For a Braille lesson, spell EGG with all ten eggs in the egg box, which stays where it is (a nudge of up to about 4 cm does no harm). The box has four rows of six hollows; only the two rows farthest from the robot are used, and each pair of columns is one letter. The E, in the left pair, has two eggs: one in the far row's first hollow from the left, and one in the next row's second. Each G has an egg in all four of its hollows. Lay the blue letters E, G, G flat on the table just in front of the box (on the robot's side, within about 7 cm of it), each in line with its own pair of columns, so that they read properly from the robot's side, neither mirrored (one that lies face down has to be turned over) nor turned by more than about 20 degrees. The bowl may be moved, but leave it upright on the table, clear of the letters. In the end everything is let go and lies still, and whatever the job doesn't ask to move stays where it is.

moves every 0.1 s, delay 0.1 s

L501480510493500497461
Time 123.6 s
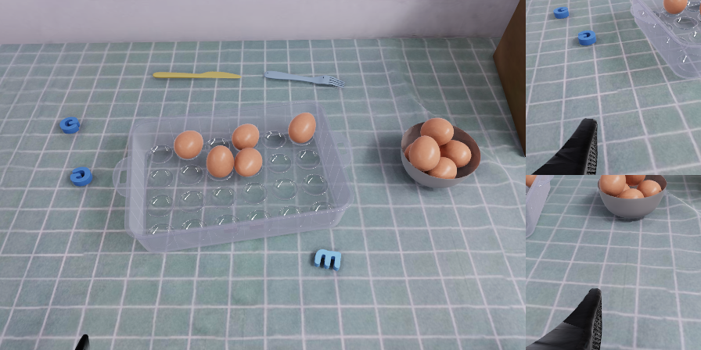C552 R576609282488537592599503512100 L438611283507535593599509489100

L502460520485500494461
L505447536481499492476
L508447547480497490495
L513460559479496491500
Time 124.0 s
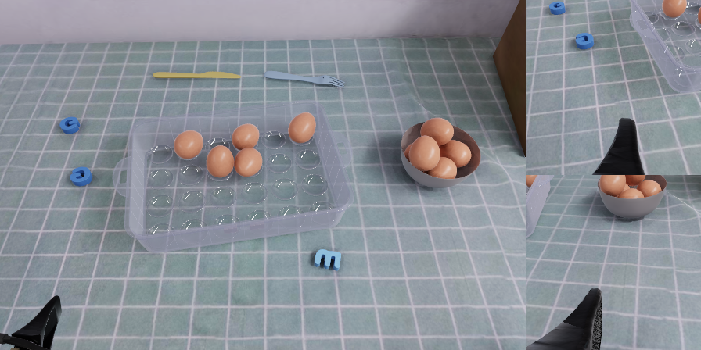C552 R576609282488537592599503512100 L440596293511551585599500487061

L513468566478494493500
L516482572479493496500
L521492573479493496500
L526505573480492497500
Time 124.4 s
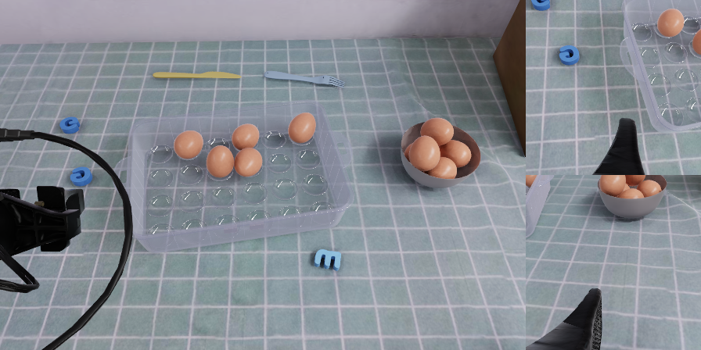C552 R576609282488537592599503512100 L445588316510571570600492495061

L527513572481491499500
L529523568483491500500
L529530565484491501500
L529537556486491502500
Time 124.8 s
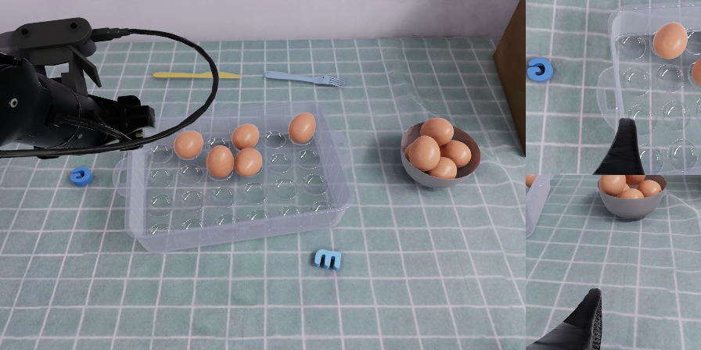C552 R576609282488537592599503512100 L455593337505583556600491504061

L528541549487491503500
L526542540489492503500
L524541535490493503500
L515526521494495502500
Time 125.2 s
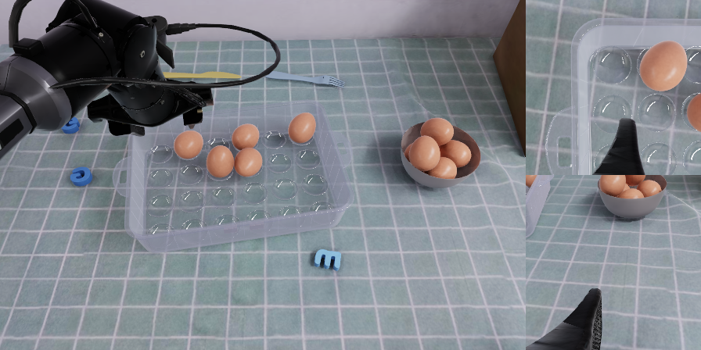C552 R576609282488537592599503512100 L466610355498591541599496515061

L507511509497497501500
L501501503
L499497502
L500498502
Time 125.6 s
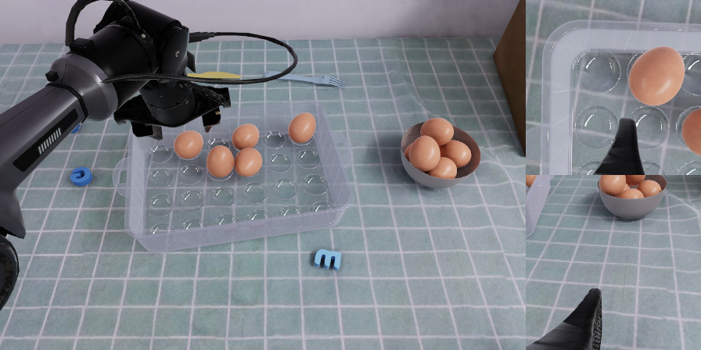C552 R576609282488537592599503512100 L468613357496592538599497517061

hold
hold
hold
hold
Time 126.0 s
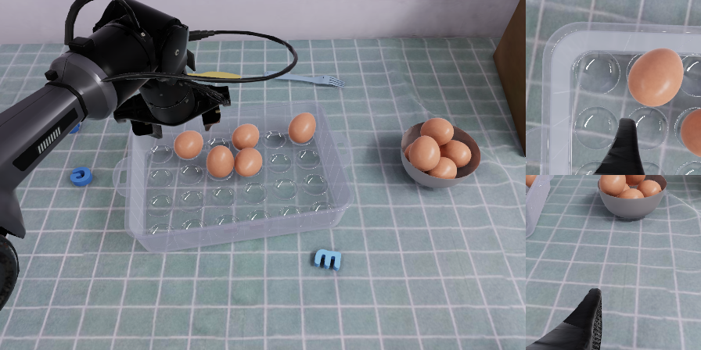C552 R576609282488537592599503512100 L468613357496592538598497517061

hold
hold
hold
hold
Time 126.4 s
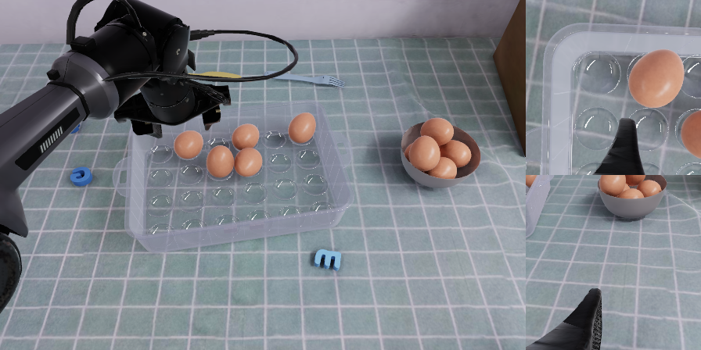C552 R576609282488537592599503512100 L468613357496592538598497518061

hold
L499516507498499501500
L497531515495498502500
L496540518495498502500
L493541517495498502500
L492533514
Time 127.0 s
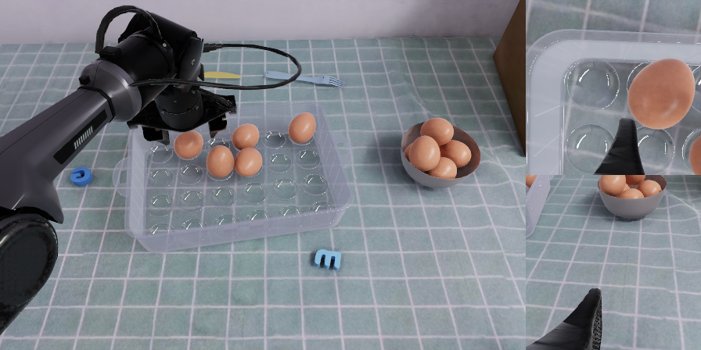C552 R576609282488537592599503512100 L468624361493594533598501519061

L493526514
L495519513
L495515512
L496508509
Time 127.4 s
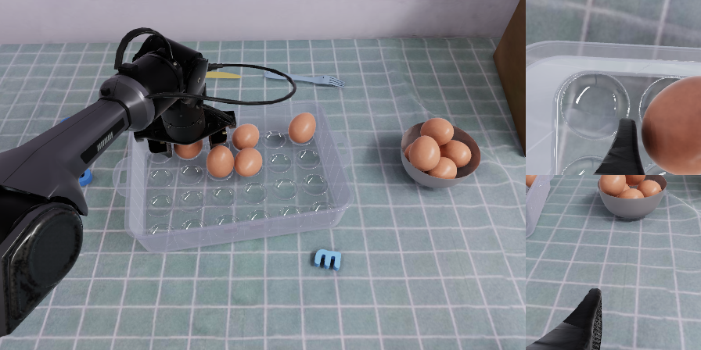C552 R576609282488537592599503512100 L467633364492595531598502519061

L496503506
L496500505
L496499504
L496499504
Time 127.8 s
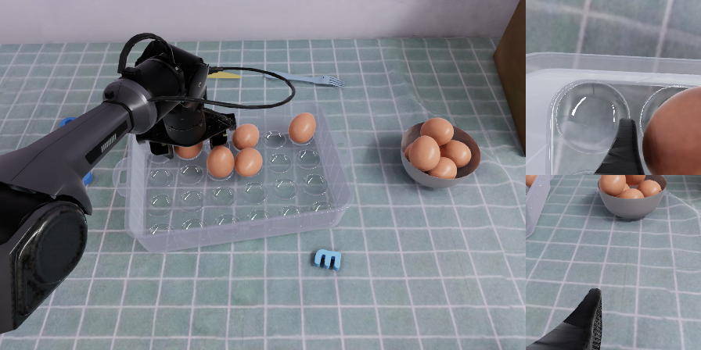C552 R576609282488537592599503512100 L467634365492595531598502520061

L496499504
L496499504
L496499504
L496499504
L497499503
L498500502
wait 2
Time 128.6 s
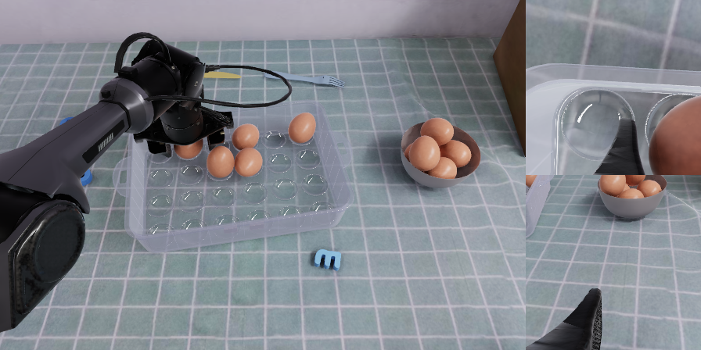C552 R576609282488537592599503512100 L466634366492594532598501520061

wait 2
L500500500500500500495
L500500499500500500495
L500500499500500500490
L500500499500500500490
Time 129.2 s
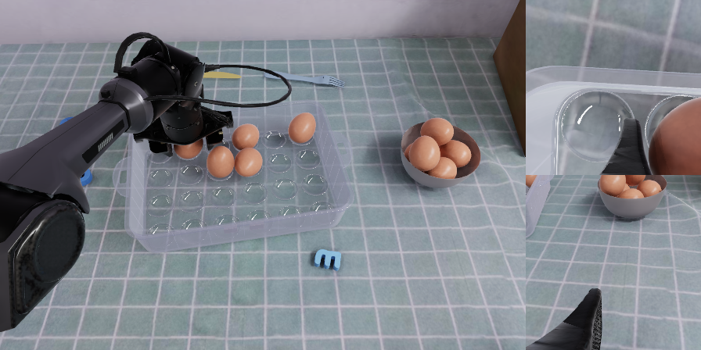C552 R576609282488537592599503512100 L466634366492594533598501520055

L500500499500501500490
L500500499500501500490
L500500499500500500490
L500500499500500500495
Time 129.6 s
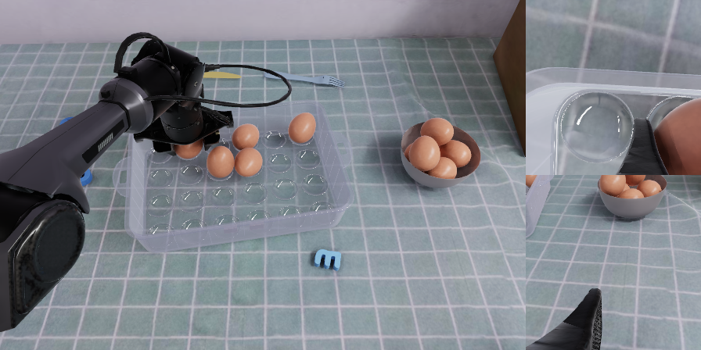C552 R576609282488537592599503512100 L466634366492594533598501520047

L500500499500500500495
L501489497500500500495
L501478494500500500505
L501460490
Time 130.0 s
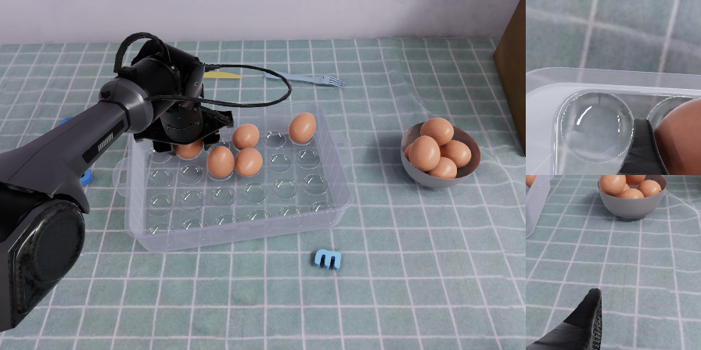C552 R576609282488537592599503512100 L466633366492594532598501520047

L503444487
L495449489508492509500
L487461490514484518500
L479484493519477525500
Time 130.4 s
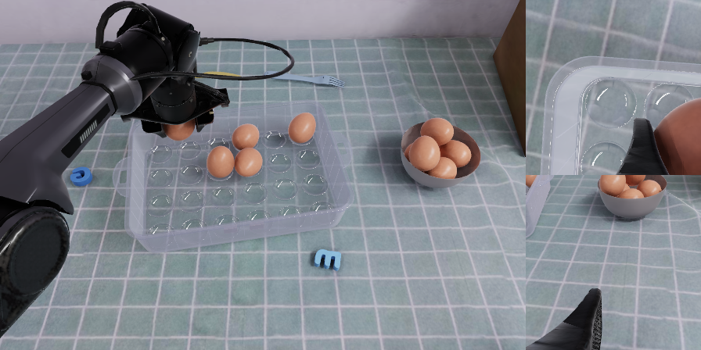C552 R576609282488537592599503512100 L464617364482590539596507527047

L474501495521475528500
L477518499517482521500
L482529502511488514500
L488532503505494506500
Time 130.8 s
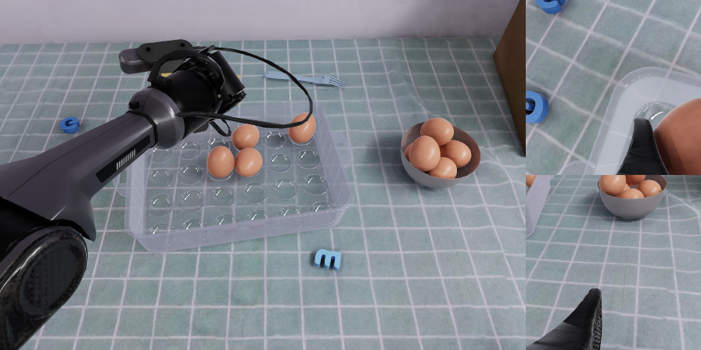C552 R576609282488537592599503512100 L456621364451573548584523550047

L494528504502498502500
L495521504
L495516503
L495511501
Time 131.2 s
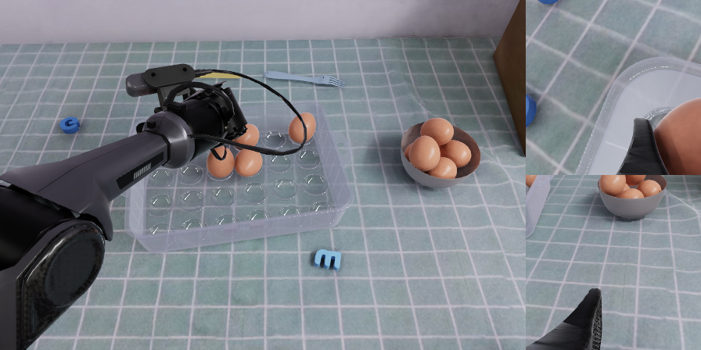C552 R576609282488537592599503512100 L455629365450572549583523550047

L497506499
L498503499
L498502498
L498502498
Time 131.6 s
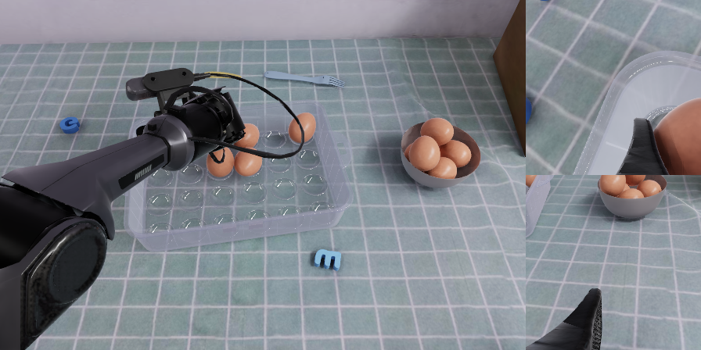C552 R576609282488537592599503512100 L454630365450571549583523551047

L498502498
L498502498
L498502498
L498502498
L498502498
L498502499
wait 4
R496479507493500502461 L500500499500499501514
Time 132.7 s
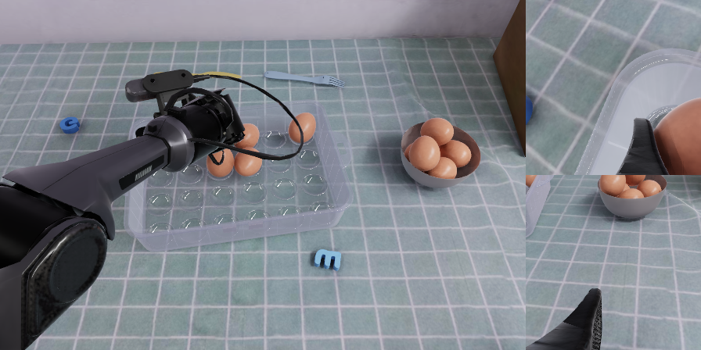C552 R576609282488537592599503512100 L454631365450571549583523551047

R493459514485500503461 L499500499500499501508
R490444528482501504476
R488441539481501505495
R488452550479502505500 L503486496
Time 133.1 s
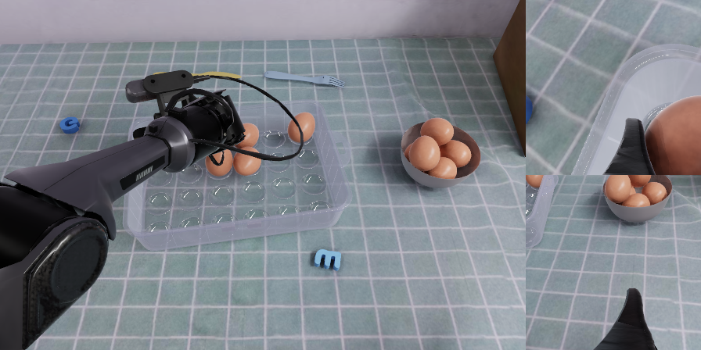C552 R573594289486553584599510510061 L454631365449571549583524551055

R489461558477503505500 L506474493
R490475565476503503500 L501458494501498498500
R490484569476504502500 L495446496502497494500
R492498572477504502500 L471458506504490489500
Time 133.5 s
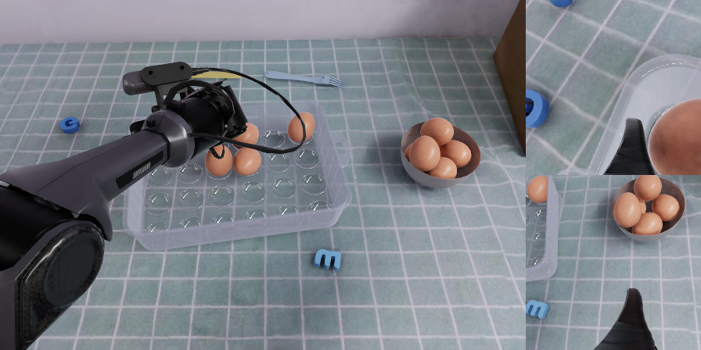C552 R570582311485572568598517503061 L453622364449571548582523553055

R493508573478505501500 L448475515504484486500
R494520570479504500500 L432493521505479484500
R495527568479505500500 L427502523505479483500
R496536560481505500500 L435512523506482484500
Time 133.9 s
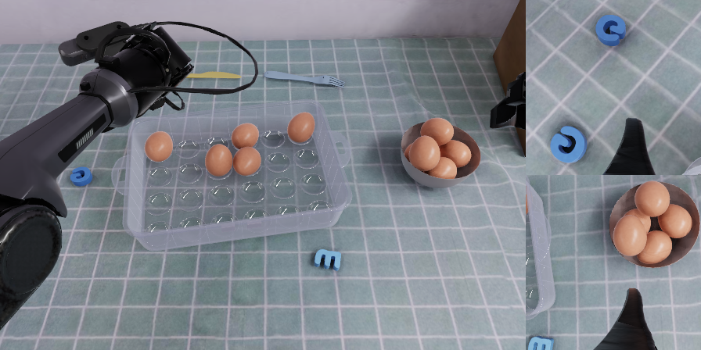C552 R568588336487587547598519492061 L432616371450576541569508572055

R497541553482505499500 L444518522507485486500
R498543544484504499500 L469513516505492491500
R499542538486504499500 L490505510503498494500
R499527522491502499500 L504499507502501496500
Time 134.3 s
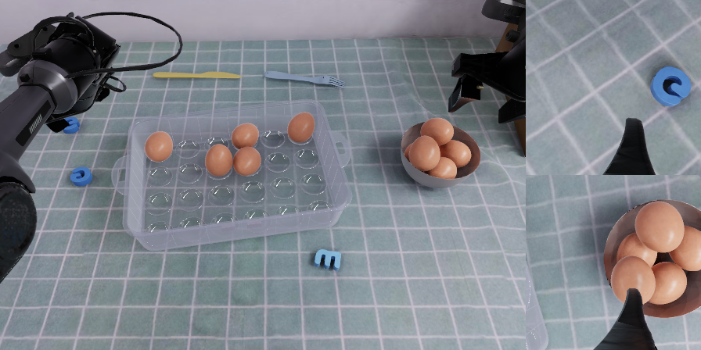C552 R567604353488595530597517483061 L417622375452580536558499581055

R500512509496501499500 L508496506503502497500
L506496505502502498500
R501496501 L506497504502502499500
R500496501 L506497503
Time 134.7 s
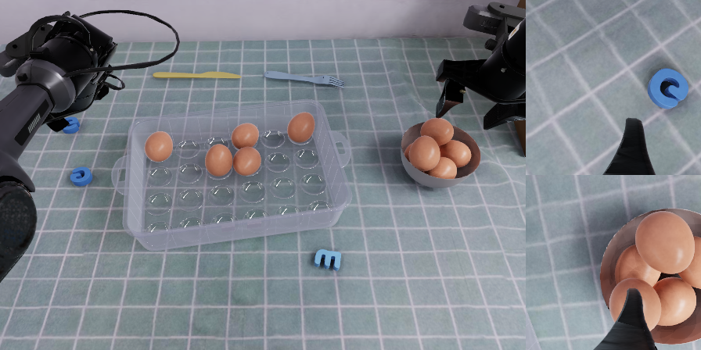C552 R567607355489596527597517481061 L417621376453580537559497581055

R500496501 L506497503
R501497500 L506498503
R500497500 L506497503
R500497500 L506497503
R500497500 L505497503
R501497500 L505497503
R501497500 L505497503
R500498500 L506497503
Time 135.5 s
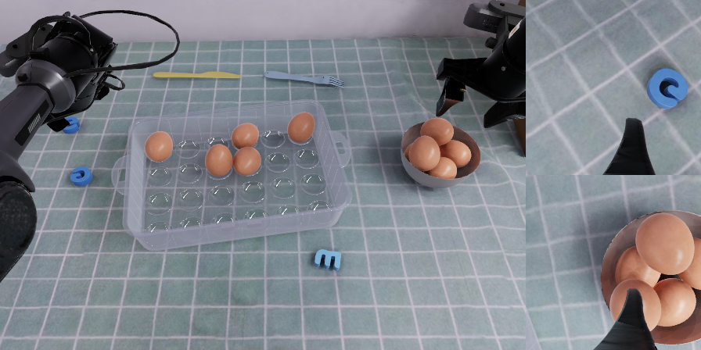C552 R567607355489596527597516482061 L417622376453580537559497581055

L506497503
L505498502
L505498502
L505497502
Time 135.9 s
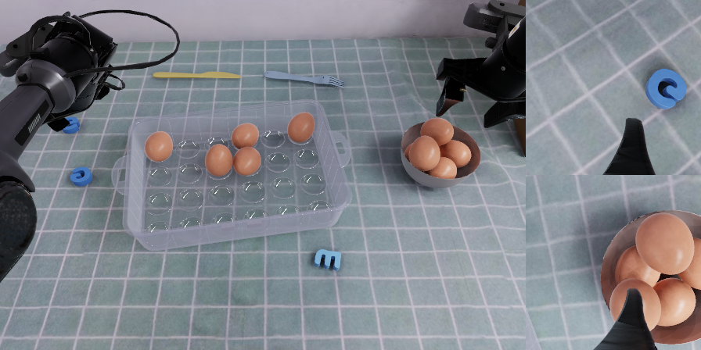C552 R567607355489596527597516482061 L417622376453580538559497581055

L505497502
L505497502
L505497502
L505497502
L504497502
L504497502
L504497502
L504497502
R491507495498506497500 L504497502
R482514490497512494500 L503497502
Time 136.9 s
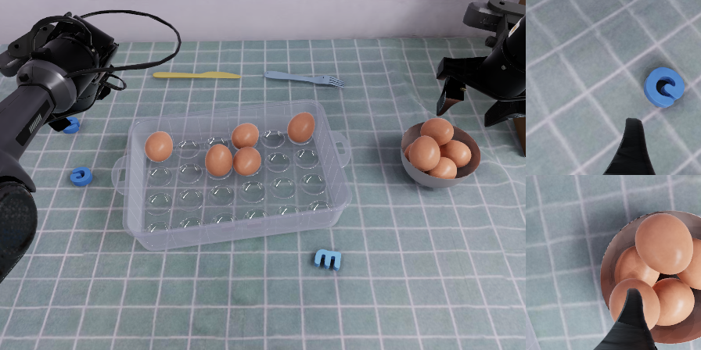C552 R567607355491596527597515481061 L418622376453580538559497580055

R476520486496517492500 L502498501
R474524484495519491500 L501498501
R482526490497515493500
R491529494497511495500
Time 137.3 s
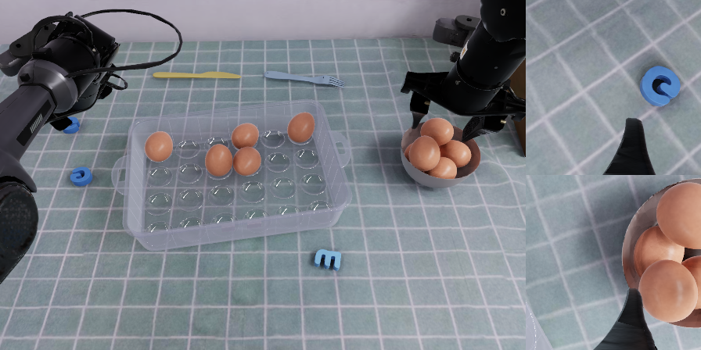C552 R557612351504597524593505463061 L418621376454580538560496580055

R500530498497505497500
R503528503499502499500
R503525505
R503523505
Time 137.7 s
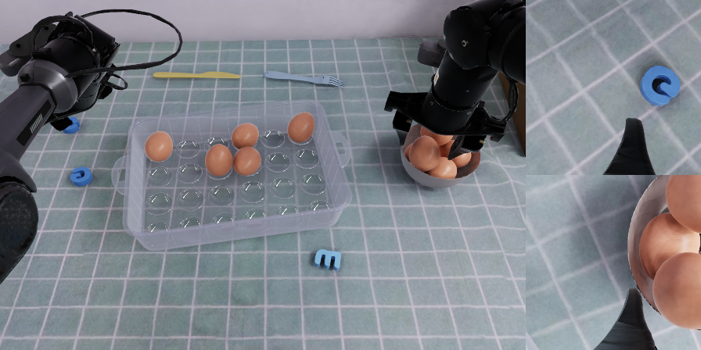C552 R556619351507597522592502460061 L419621376454580538560496580055

R504517503
R504511501
R505507500
R505506500
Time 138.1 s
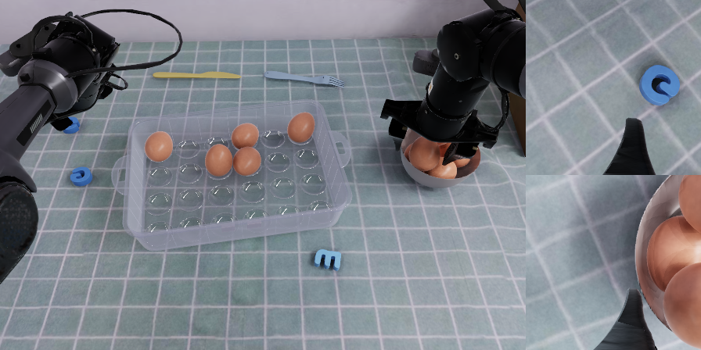C552 R556622352507597522592502460061 L419621376454580538560496580055

R505506500
R505506500
R505506500
R505506500
R504506500
R505506500
R504505500
R504505500
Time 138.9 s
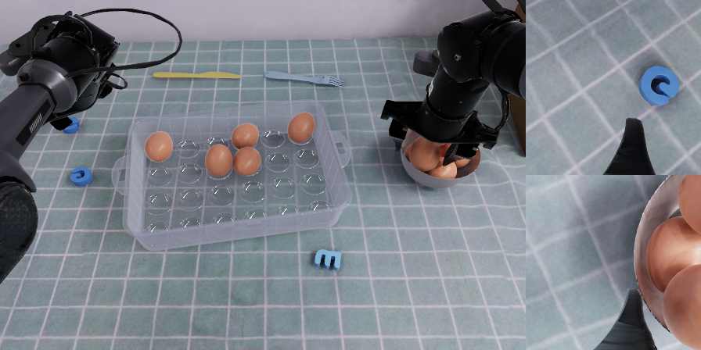C552 R556623352507597522592502460061 L419621376454580539560496580055

R503504500
R503504500
R503504500
R503504500
R503504500
R503504500
R502503499
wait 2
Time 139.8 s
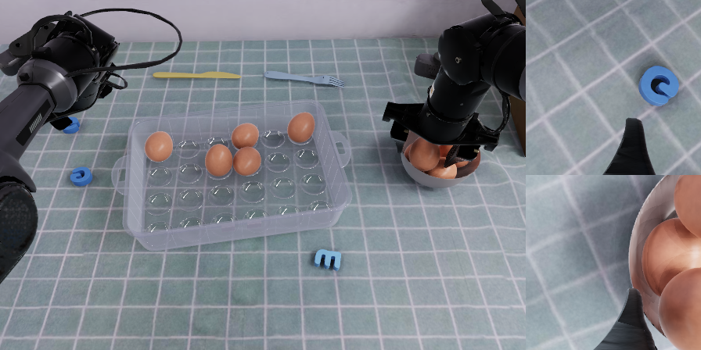C552 R557624352508597522592502460061 L419621376454580539560496580055

hold
hold
R500499500500500500495
R500499501500501500495
R500499500500501500490
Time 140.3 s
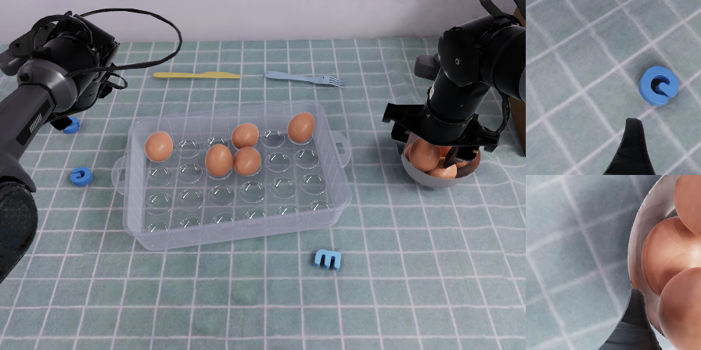C552 R557624352508597522591502460057 L419621376454580539560496580055

R500499500500500500490
R500499500500500500490
R500499500500500500490
R500499500500500500490
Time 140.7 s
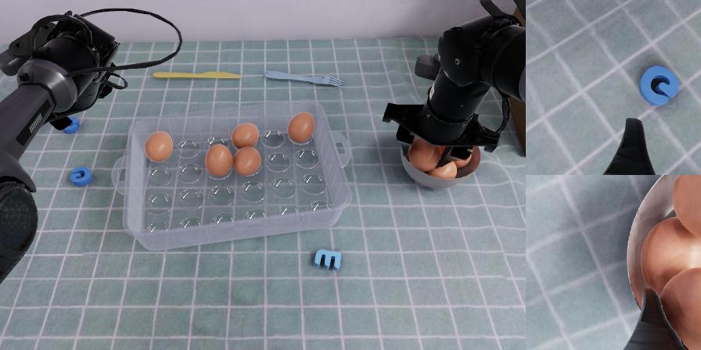C552 R557624352508597522591502459043 L419621376454580539560496580055

R500499500500500500490
R500499500500500500495
R500499500500500500495
R498484499500500500495
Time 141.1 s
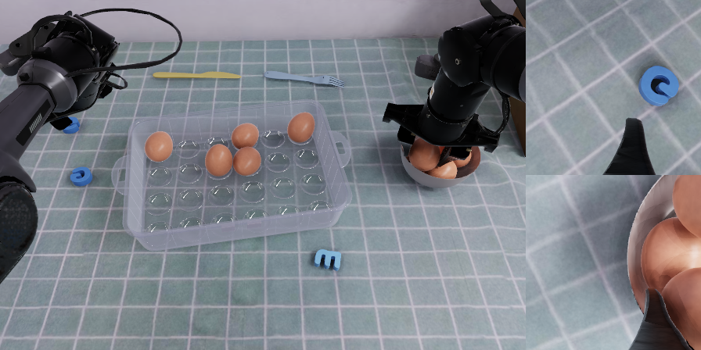C552 R557624352508597522591502459042 L419621376454580539560496580055

R496470497500500499505
R475463502506503497500
R454462506512506494500
R435471511518508495500
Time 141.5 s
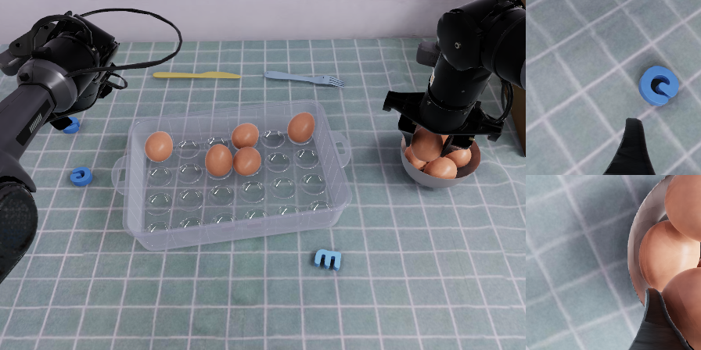C552 R552615353512596526590500456042 L419621376454580539560496580055

R428481514521509496500
R428491515522509499500
R429495516524509501500
R429495517526508504500
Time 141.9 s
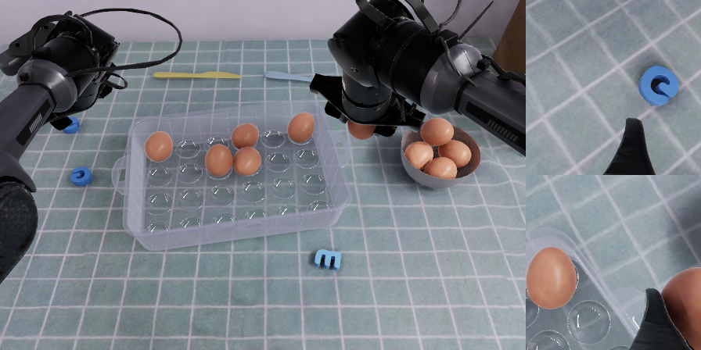C552 R528612358520586547586508450043 L419621376454580539560496580055

R428494518527507507500
R432496517526505510500
R436499515525503512500
R458499510517501508500
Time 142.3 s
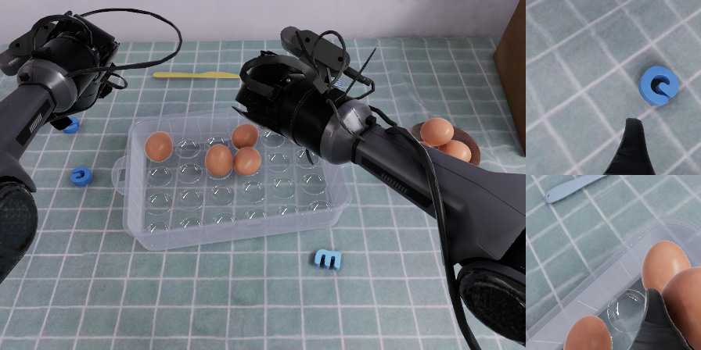C552 R508613364519572567582526449043 L419621376454580539560496580055

R478497505509500505500
R493494503504500502500
R497492502
R497493501
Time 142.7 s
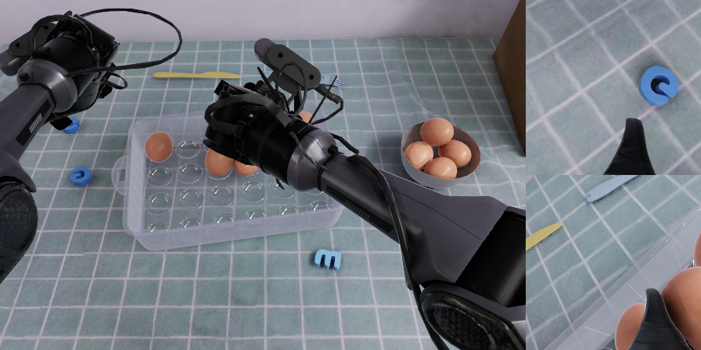C552 R501614365516566574580535451043 L419621376454580539560496580055

R497494501
R497495501
R497495501
R498495500
R498495500
R498496500
R497496500
R497496500
R497496500
R498496500
R498496500
R497496500
R498496500
R498496500
R497496500
R498496500
R498496500
R497496500
R497496500
R498496500
R499505505502497492500
R502515510504494484500
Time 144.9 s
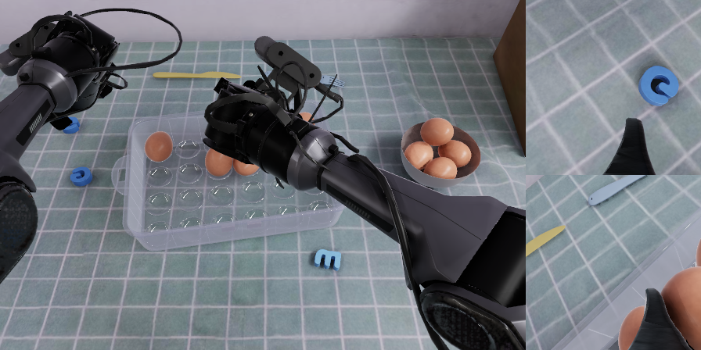C552 R501614366516565574580535452043 L419621376454580539560496580055

R503522512504494484500
R502525511503496488500
R500521509502497494500
R499516509501498498500
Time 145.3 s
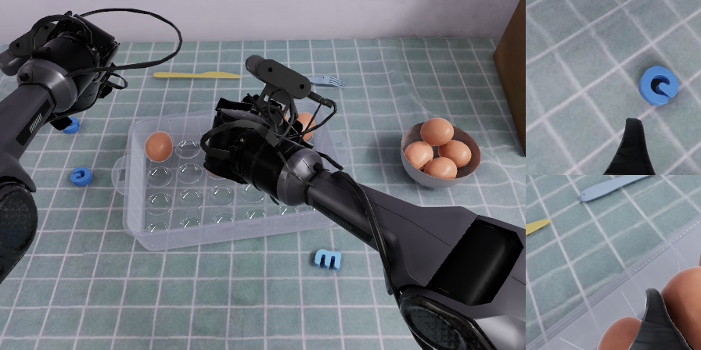C552 R502623369522561577587523457043 L419621376454580539560496580055

R500511509
R500509508
R499504506
R499500504
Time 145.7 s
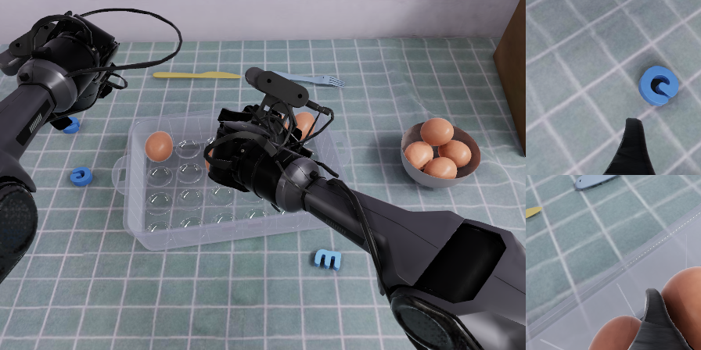C552 R502627371521560577588523458043 L419621376454580539560496580055

R501500503
R502499502
R501499502
R502499502
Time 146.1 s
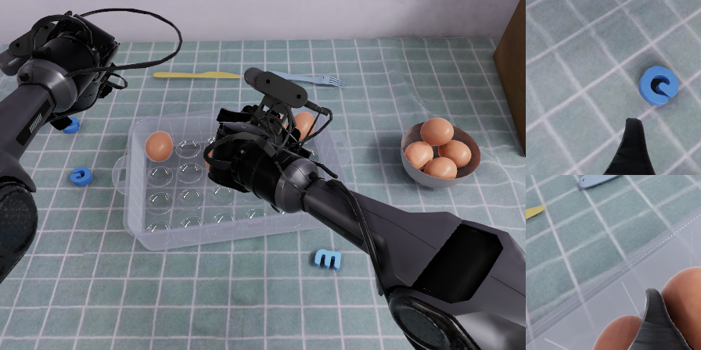C552 R502627371520560577588524458043 L419621376454580539560496580055

R502499502
R501499502
R502499502
R502499502
R502499502
R502499502
R502499502
R502499502
R501500502
hold
R502500501
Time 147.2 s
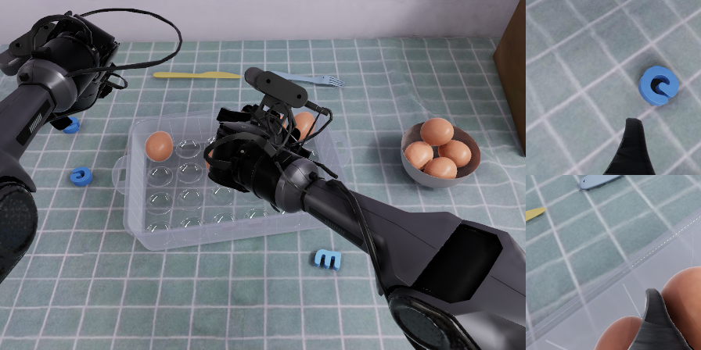C552 R502627371520560577588524458043 L419621376454580539560496580055

R502500501
R502500501
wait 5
R501500501500501499514
R501500500500501499508
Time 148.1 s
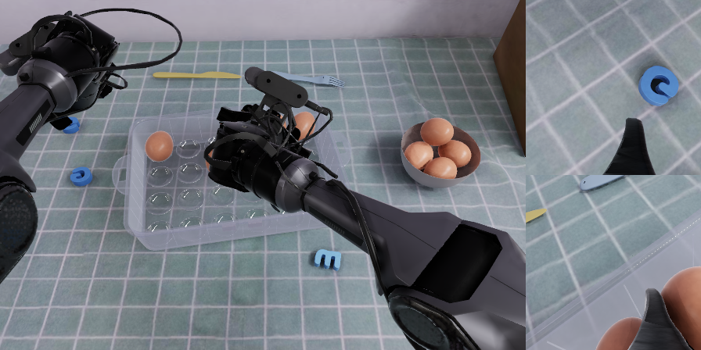C552 R501627372520560578588525459047 L419621376454580539560496580055

hold
R502501499
R502501499
R502501499
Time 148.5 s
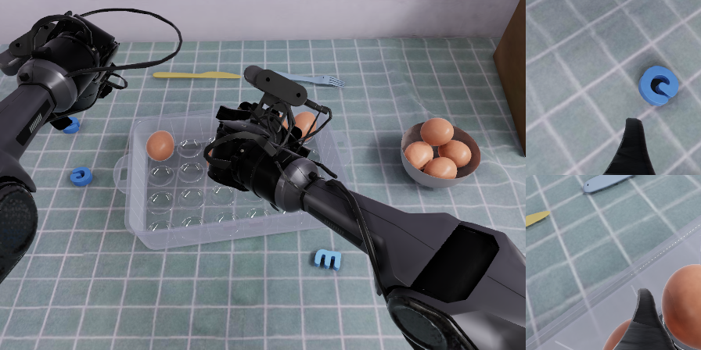C552 R501627372520559578588525459051 L419621376454580539560496580055

R501501499
R502501499
R502501499
R500489494
R500476489
R507463482497498498500
R512453476495496497500
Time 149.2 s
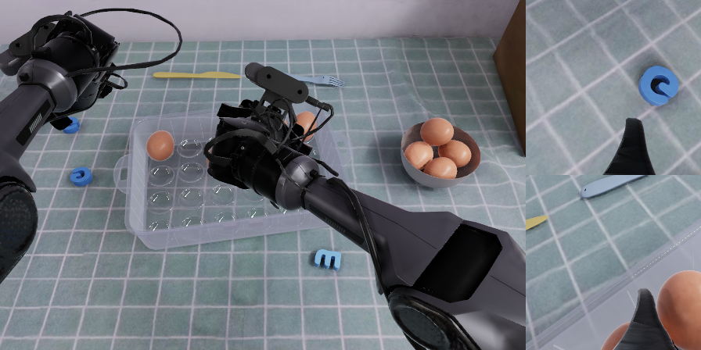C552 R503622371522559577588523458051 L419621376454580539560496580055

R531464475489491494500
R548480476485486491500
R562492478483483490500
R568496480483482491500
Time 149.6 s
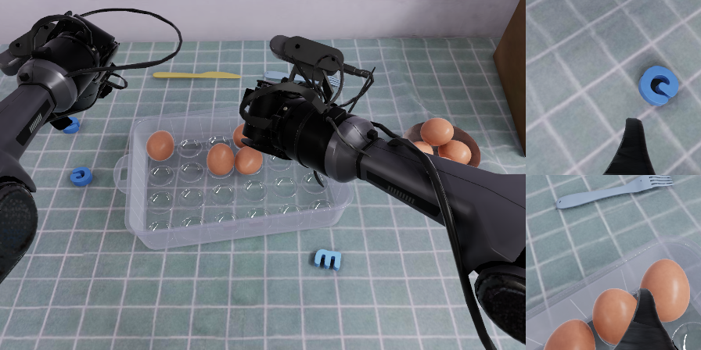C552 R519612363520568570594508466051 L419621376454580539560496580055

R567495479485481493500
R565494479487481495500
R564493479490482497500
R564492479492483498500
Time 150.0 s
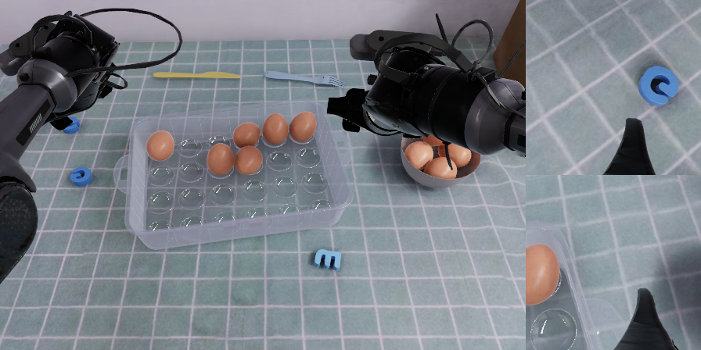C552 R545610357513578561599496484051 L419621376454580539560496580055

R559493480495486498500
R553493482497487499500
R529494489499491500500
R508495495501494501500
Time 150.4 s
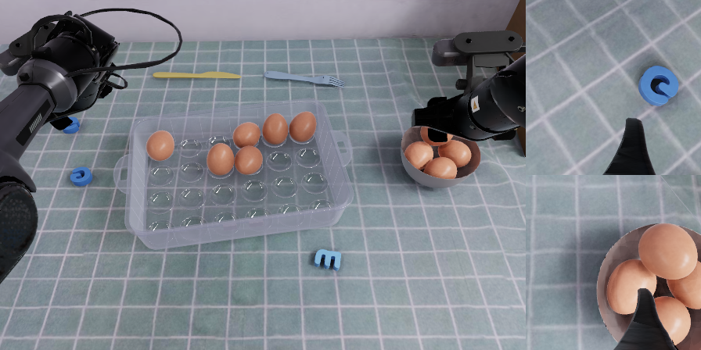C552 R567609351509582556600492497051 L419621376454580539560496580055

R495496498502497502500
R490497499501498503500
R491497499501499503500
R491497499501499503500
